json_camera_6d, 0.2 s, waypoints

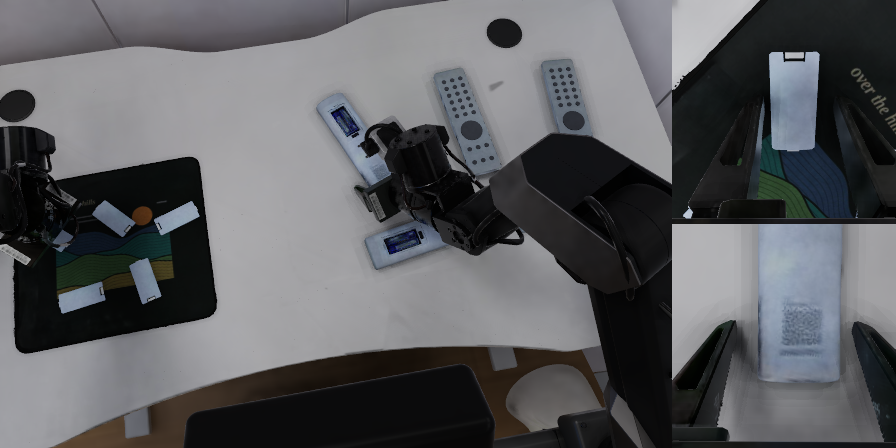R 69 -69 832, -34 -28 90, 85 -50 17, 71. L -411 10 802, -30 13 95, 50 -82 27, 42. Camera 778, 0 -32 -95
{"right": {"position": [0.069, -0.069, 0.832], "rotation": [-0.397, -0.823, -0.407, 0.852, -0.495, 0.171], "gripper": 0.071}, "left": {"position": [-0.411, 0.010, 0.802], "rotation": [-0.813, -0.554, -0.182, 0.500, -0.823, 0.270], "gripper": 0.042}}

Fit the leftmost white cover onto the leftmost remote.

{"right": {"position": [0.069, -0.068, 0.835], "rotation": [-0.404, -0.824, -0.396, 0.848, -0.500, 0.175], "gripper": 0.070}, "left": {"position": [-0.411, 0.010, 0.802], "rotation": [-0.813, -0.553, -0.181, 0.500, -0.823, 0.270], "gripper": 0.041}}
